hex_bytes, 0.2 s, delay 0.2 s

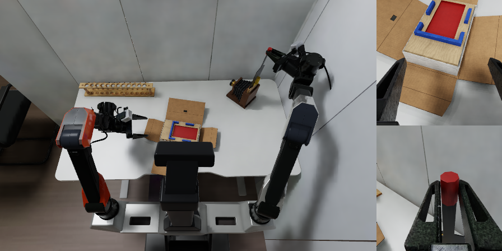R 335 619 685, -63 -1 78, 78 1 63, 16. L -208 848 455, 93 35 13, 14 0 -99, 84. Camera 986, -1 88 48, 100 1 0

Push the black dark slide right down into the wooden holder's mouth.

6D27FB8068058087F1FFF8008008008008008001AC
